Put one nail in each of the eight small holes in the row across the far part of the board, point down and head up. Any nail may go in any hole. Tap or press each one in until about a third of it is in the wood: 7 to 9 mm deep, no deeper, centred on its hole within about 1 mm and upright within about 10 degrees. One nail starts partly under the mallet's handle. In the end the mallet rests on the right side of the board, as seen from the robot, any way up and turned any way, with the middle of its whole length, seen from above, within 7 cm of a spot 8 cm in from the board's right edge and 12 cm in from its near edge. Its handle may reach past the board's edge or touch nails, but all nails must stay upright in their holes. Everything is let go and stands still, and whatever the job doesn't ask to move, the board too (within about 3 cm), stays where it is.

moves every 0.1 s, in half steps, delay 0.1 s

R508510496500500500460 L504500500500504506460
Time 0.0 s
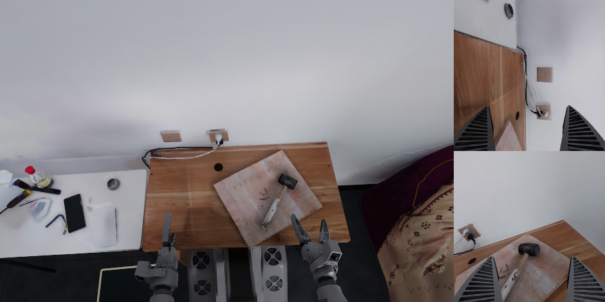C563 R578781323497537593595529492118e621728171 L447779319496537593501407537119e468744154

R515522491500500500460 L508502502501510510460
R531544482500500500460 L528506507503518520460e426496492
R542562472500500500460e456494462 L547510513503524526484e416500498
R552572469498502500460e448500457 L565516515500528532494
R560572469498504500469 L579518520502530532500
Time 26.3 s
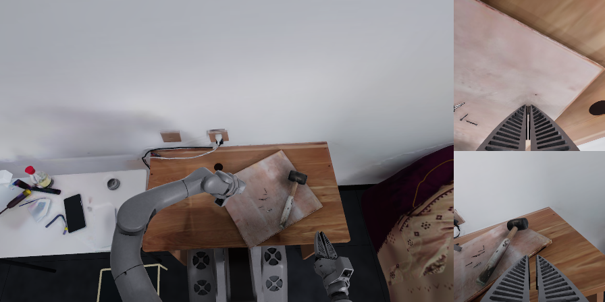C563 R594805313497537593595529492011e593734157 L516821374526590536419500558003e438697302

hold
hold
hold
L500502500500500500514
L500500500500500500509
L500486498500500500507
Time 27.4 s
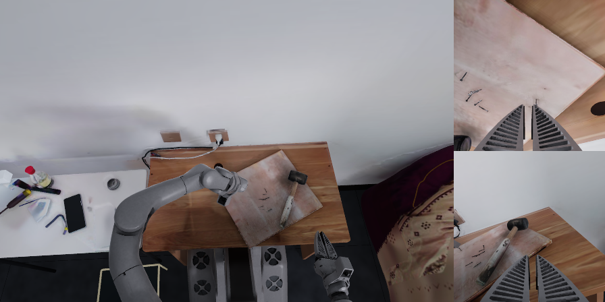C563 R594805313497537593595529492011e593734157 L519815371529591531413511549011e436694302

L519482485471456474500
L517488485471454474500
L519494483471454474500
L517496483471454474500
L519500479471456474500
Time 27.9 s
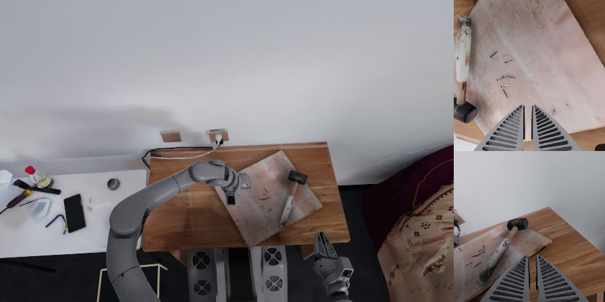C563 R594805313497537593595529492011e593734157 L525810365540589520408539507011e432698300

L517502479471456474500
L517504479471454474500e463544482
L517506479469454476500e463548480
L516516471467454476500
L516516471467454474500
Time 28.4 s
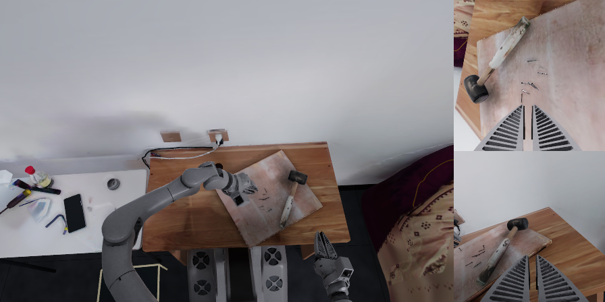C563 R594805313497537593595529492011e593734157 L532808360553583516426555461011e424706297

L517514475469454474500
L517514477469456474500
L517516475469456474500
L515518475469454476500
L515520473467456476500
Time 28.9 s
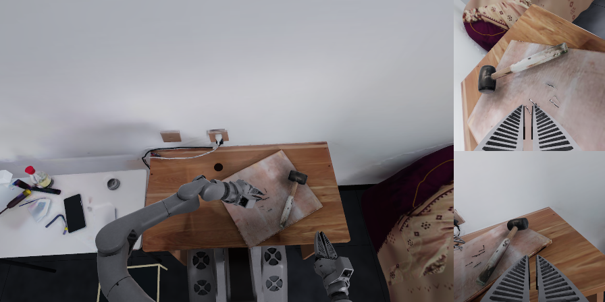C563 R594805313497537593595529492011e593734157 L540809354566573519463553424011e417716291

L516520471467456476500
L515524473467456476500
L516526471467456476500
L516530471469456476500e488566461
L516532469469458476500e490570459
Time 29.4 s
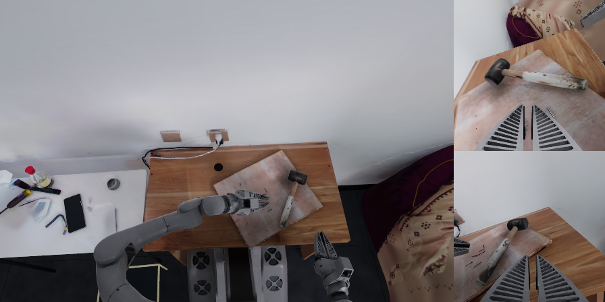C563 R594805313497537593595529492011e593734157 L546810350573562529509533406011e413727284

L516540463469462478500
L514534469471466480500
L513528475477474483500
L511526481481478487500
L511518487487486489500
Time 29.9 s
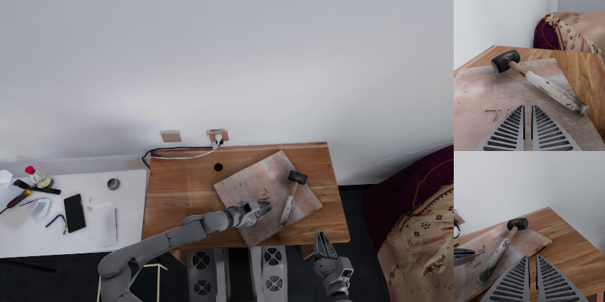C563 R594805313497537593595529492011e593734157 L549815346574556539542508409011e412740277

L511514491492492494500
L504508496496496496500
L504502496
hold
hold
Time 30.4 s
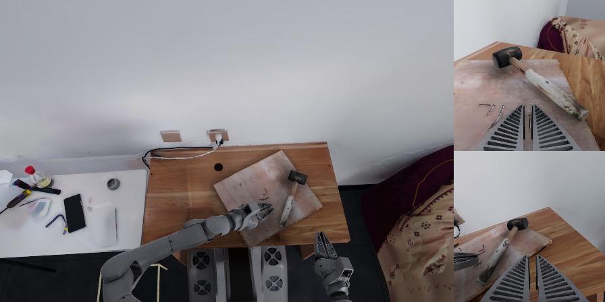C563 R594805313497537593595529492011e593734157 L551818345574555540547502412011e413743275

hold
L498506494500496500500
L494512492
L497512490
L496512496
L498510498
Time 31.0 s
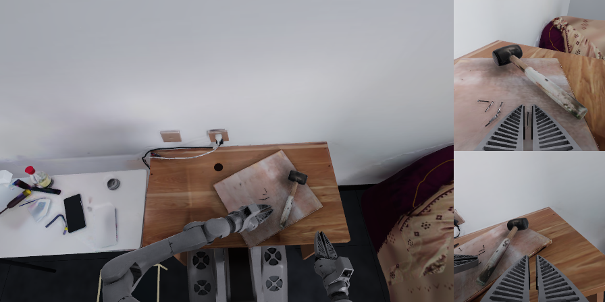C563 R594805313497537593595529492011e593734157 L550819344573554541549501413011e412744274

L498510500
L498508500
L500504498
L500504496
L500504496
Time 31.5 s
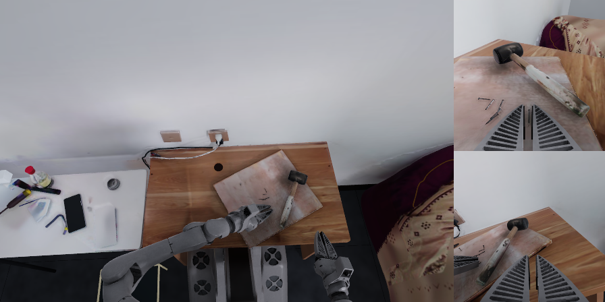C563 R594805313497537593595529492011e593734157 L550820344573554541549501413011e413745274

hold
hold
hold
L500502498500498500488
L500502498500498500488
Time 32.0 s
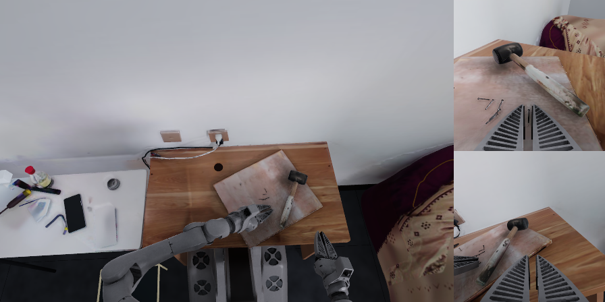C563 R594805313497537593595529492011e593734157 L550820344573554542549502413006e413745274

hold
hold
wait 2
L500496500500500500514
L500492500500500500510
L496492500500502500508
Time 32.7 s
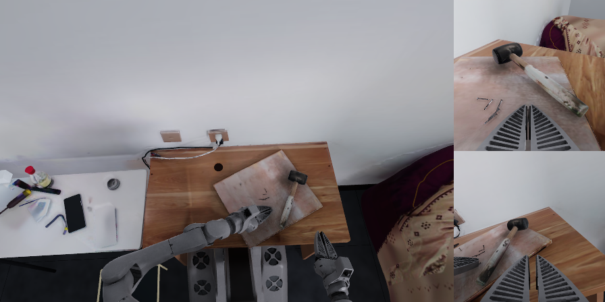C563 R594805313497537593595529492011e593734157 L550820343573554542549502413007e413745273

L490492499
L494492504
L500494504
L502494504
L502494504
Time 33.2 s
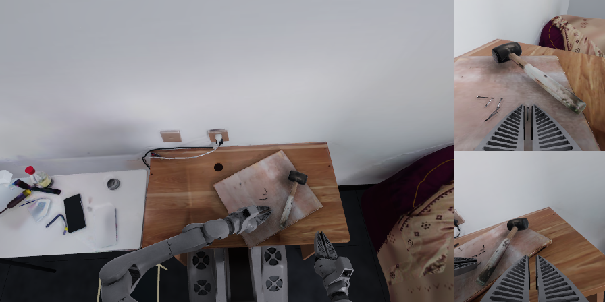C563 R594805313497537593595529492011e593734157 L549820343573555541548502412011e412744273

L502494504
L502494504
L502494504
L502496502
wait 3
L500502500
L500506498
L502506498
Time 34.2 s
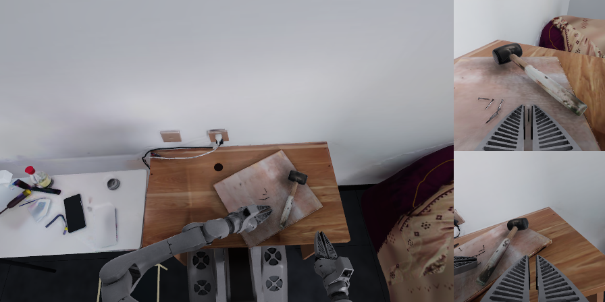C563 R594805313497537593595529492011e593734157 L549820343573554541548502412011e412744273

L502506498
L500506496
L500506496
L500506496
L500504498
L500504498
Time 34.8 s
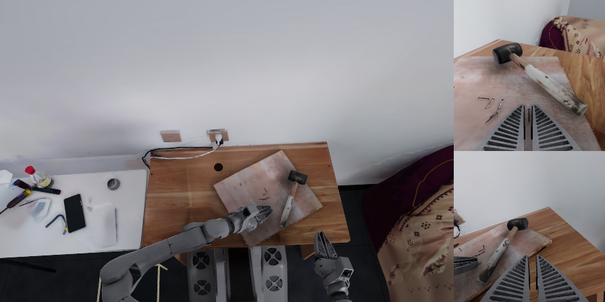C563 R594805313497537593595529492011e593734157 L550820343573554541548501413011e412745273

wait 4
L500502498
L500504498
L500504498
L500504498
hold
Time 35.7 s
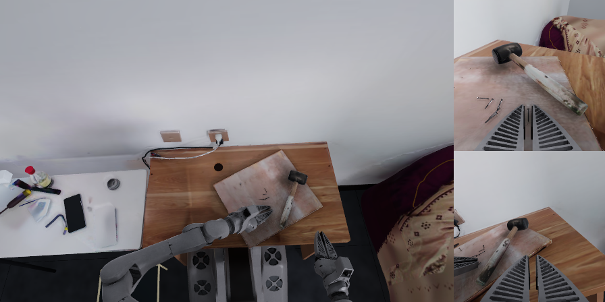C563 R594805313497537593595529492011e593734157 L550820343573554542548502412011e412745273

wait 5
L500504498498500502489
L500502498500500502489
L496502502
L496502502
L496502502
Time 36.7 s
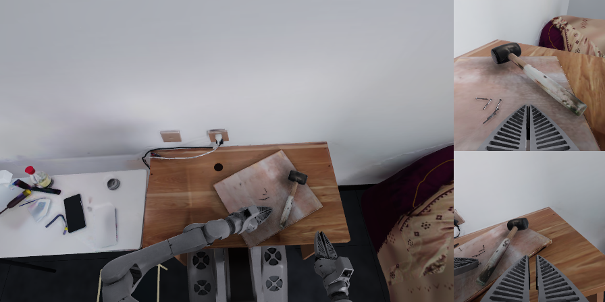C563 R594805313497537593595529492011e593734157 L550820343573554541548502412001e412745273

L496502500
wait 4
L498498502498498500514
L498494502498498500511
L498494498500500500508
L500492494
L502494498
L506496500
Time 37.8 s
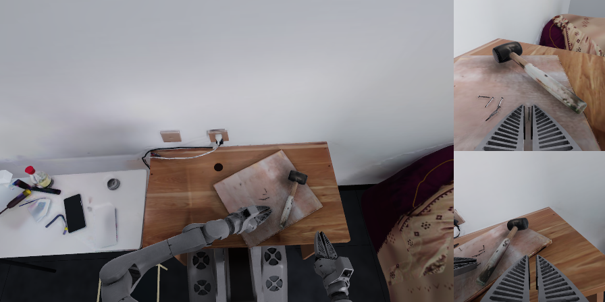C563 R594805313497537593595529492011e593734157 L549820343572555542549502413011e412744273

L506496500
L506494500
L504494500
L504494500
L504496500
L504496500
L504496502
L502496502
L502496502
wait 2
L502502500
L502506500500498500500
L502506500
L500506498
L498506498
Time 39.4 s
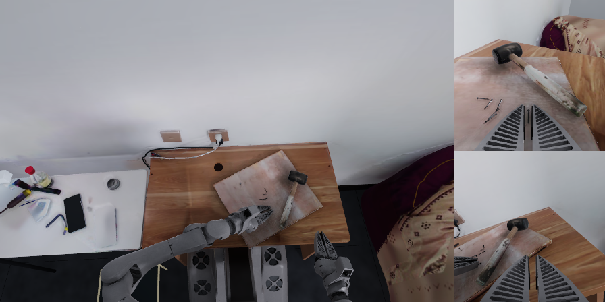C563 R594805313497537593595529492011e593734157 L550820343573554542549502413011e412745273

L498506498
L498504498
L498504500
L498504498
L500504498
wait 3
L498502500500500500489
L498502500500500500489
hold
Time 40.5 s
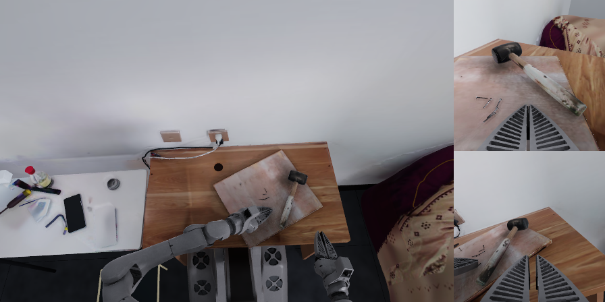C563 R594805313497537593595529492011e593734157 L550820343573554542549502413000e412745273

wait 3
L498498500500500500514
L498494500500500500512
L500492500500500500509
L500492500
L500494502
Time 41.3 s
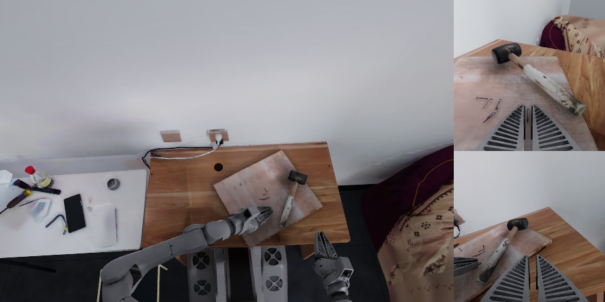C563 R594805313497537593595529492011e593734157 L550820342573554542549502413010e412745273

L500496502
L500496502
L500496504
L500496504
hold
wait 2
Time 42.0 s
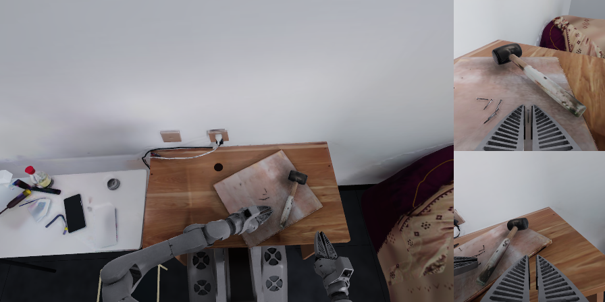C563 R594805313497537593595529492011e593734157 L550820343572554542549502413010e412745273

L502502500
L502506500
L502508498
L502508498
L504504496
L502504496
L502504496
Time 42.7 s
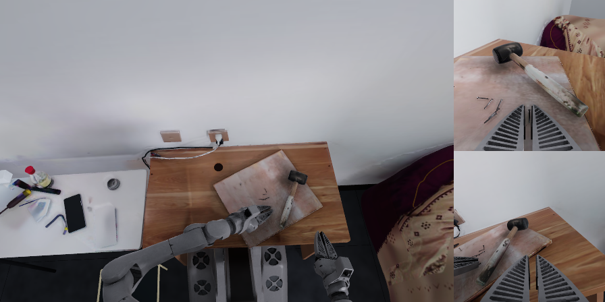C563 R594805313497537593595529492011e593734157 L550820343572554542550502413010e413745273

L502504496
L502504496
L500504498
L500502498
hold
L500504498500500500489
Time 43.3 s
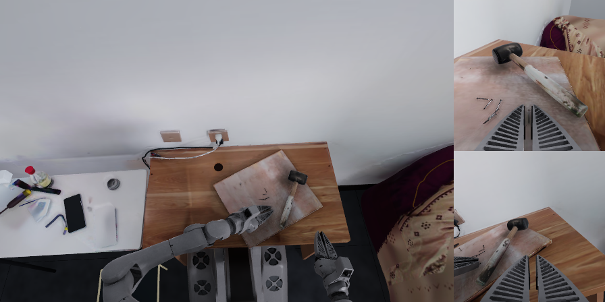C563 R594805313497537593595529492011e593734157 L550820343573554542549502413010e413745273

L500502498500500500489
hold
hold
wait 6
L496494498500504502500
L492484496500508502500
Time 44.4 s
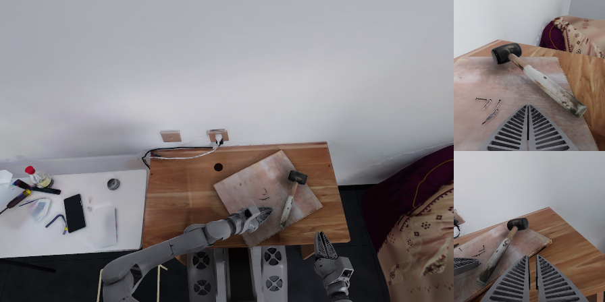C563 R594805313497537593595529492011e593734157 L551820343573554542549502413000e412745273

L484480493500524500500
L480478491500536500500
L472482503504540500500
L474486503504544500500
L478492505502538500500
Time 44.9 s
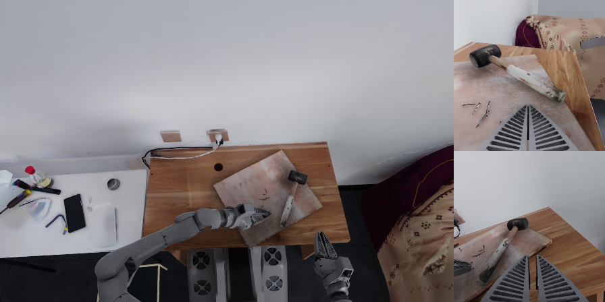C563 R594805313497537593595529492011e593734157 L547819337581555519522500402000e411738277

L488492507504530498500
L494498506504520498500
L498504506502512498500
L500502504
L502500504
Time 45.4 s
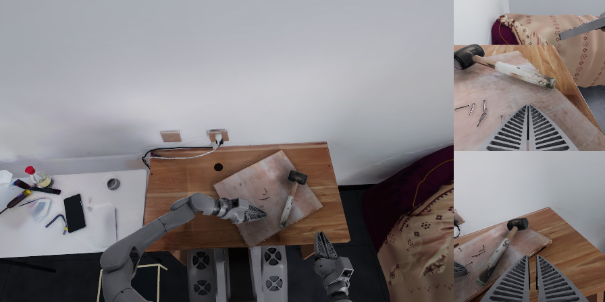C563 R594805313497537593595529492011e593734157 L544820336584555502502500400000e414736282

L502496504
L502496504
L502496502
L502496502
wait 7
R494500508500496498500 L500500500500500500514
R487502513498490494500 L500498500500500500512
R470504532497484490500 L496486500500500500509
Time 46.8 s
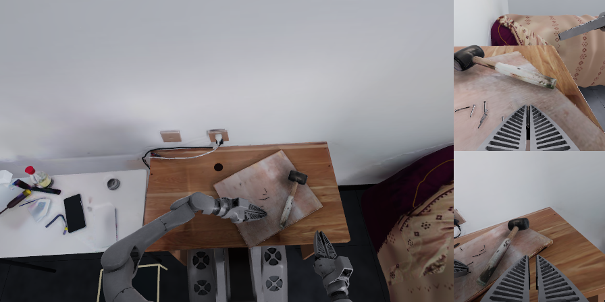C563 R593805314496538593596528493011e594735158 L544820336584554502501501400006e414735282

R453504548497482490500e526546533 L494474498
R464500538498488492500e511540525 L492480502
R468500540498490494500 L480478493
R457504548496486492500 L467470484
R445502555498482492500 L459464482
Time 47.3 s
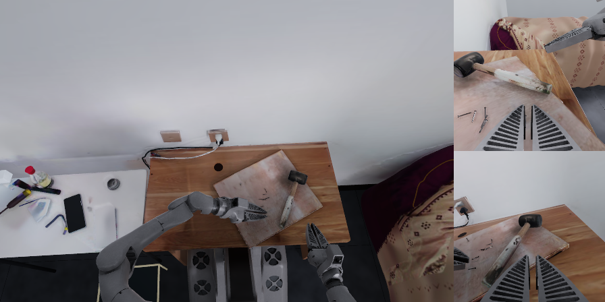C563 R585806323488541590598521504011e600743165 L543814335584554501500502400010e411733280

R462498538500488494500 L470478490
R464502538498490494500 L467486484
R454510546496488494500 L455484476
R445504555496486492500 L447482471
R464502540498490494500 L463488480
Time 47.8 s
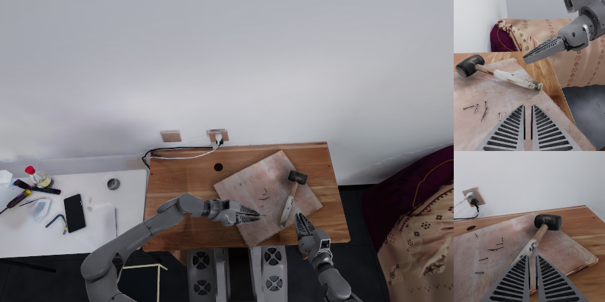C563 R574808334481544588598515514011e607754177 L534808330584555502501502400010e404727274

R464502540498488494500 L471492482
R454510546496488494500 L469492480
R449508555498486492500 L465492478
R468502542500490494500 L477494485
R470504542498490494500 L483496489
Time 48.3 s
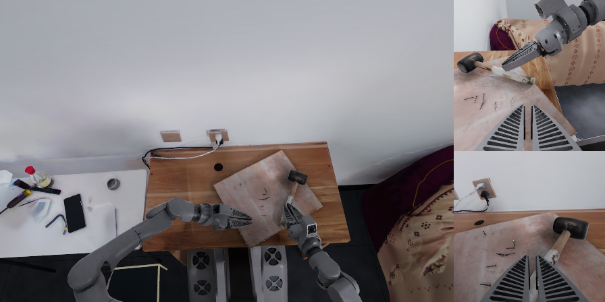C563 R563809344474547584597510524011e611764193 L526806326584555502501502400010e398723268

R457512548496488492500 L485496489
R453508558499486490500 L485496487
R472500543500490494500 L490496491e493504484
R474502543500492494500 L496498496e497506488
R464514540496490494500 L497510490
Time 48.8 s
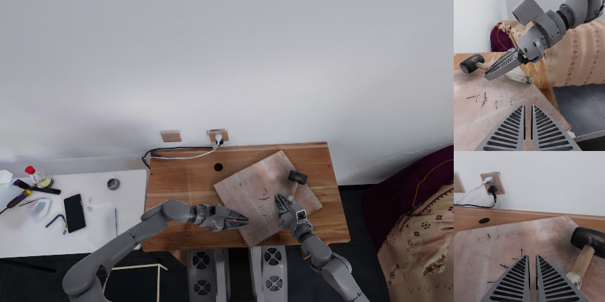C563 R555811354470550581595506532011e613770209 L523804325584554503501503400010e397722265

R468508542498490494500 L496510494
R482502531500494494500 L496508496
R487506523498494496500 L496508496
R487510521498494496500 L496506498
R485510519498494496500 L498504498
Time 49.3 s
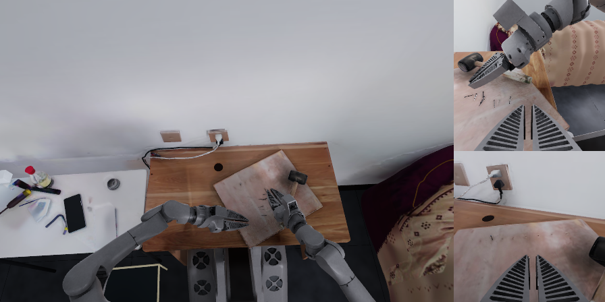C563 R548814362466553578592502539011e612773222 L523805324584554502501502400010e396723265

R489508515500496496500
R493506512500496496500
R494506506
R496508506
R496510504
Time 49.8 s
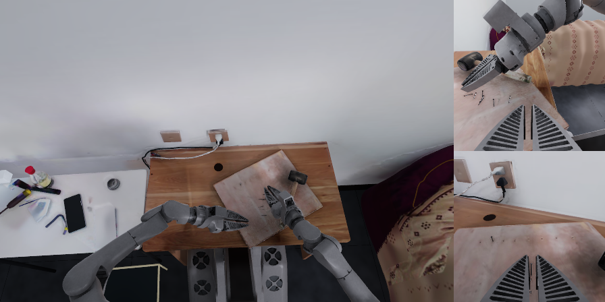C563 R545815365465554577591500542011e612774227 L523805323584554502501501400010e396723265

R496510506498498498500
R496510506e505496512
R496510504
R498504504
hold
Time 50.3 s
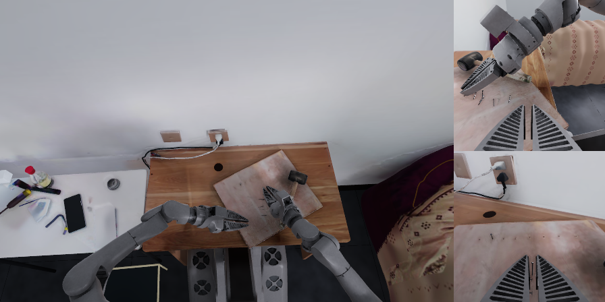C563 R544817366464555576590500543011e612774229 L523805323584554502501501400010e396723265

hold
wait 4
R502506500
R502510498500502500500
R502512498
R500512498
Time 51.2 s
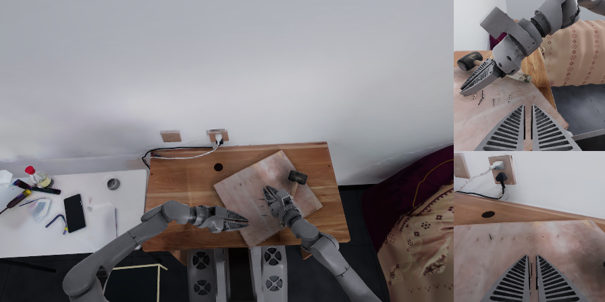C563 R544818367465555576591500542011e612774229 L523805323584554502501501400010e396723265

R500510498
R498508496
R498506496
R498504498
R498504498
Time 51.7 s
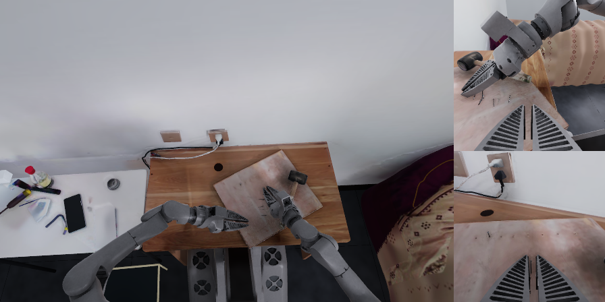C563 R545820367465555576591500542011e611774229 L523805323584554502501501400010e396723265

R498504496
R498504496
R498504496
R498504498
R498504498
R498504498500500500488
R498504496498500500488
R498502496
R498504496
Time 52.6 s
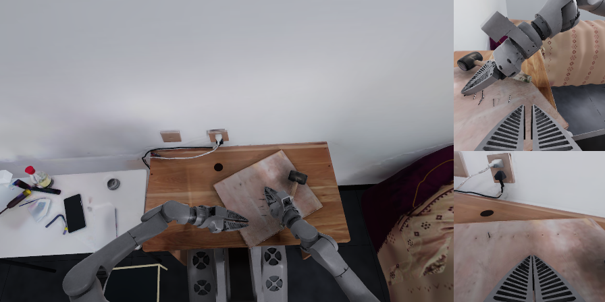C563 R544820367465554577591500541000e611774228 L523805323584554502501501400010e396723265

R500504496
R500504496
R500504496
R500504496
R500504496
R500504496
R498498494498496500500
R495490490498492500500
R493486488500478498500
R489486485502466498500
